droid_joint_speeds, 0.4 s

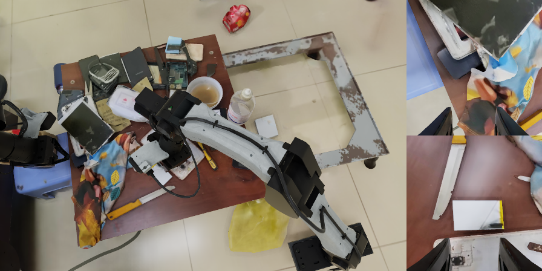R joints 42 140 127 -73 -25 -75, 321 69 81, -23 37 -90, 88 47 -3, 39. L joints 10 122 104 -75 17 24, 401 329 102, -1 -30 -95, -24 -93 30, 35. Camera 146 12 768, 31 -9 -95, -25 -97 1

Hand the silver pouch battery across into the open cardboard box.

[-0.03, 0.11, 0.06, -0.02, 0.00, -0.08, 0.15, 0.00, 0.01, 0.01, -0.01, 0.00, 0.00, 0.63]
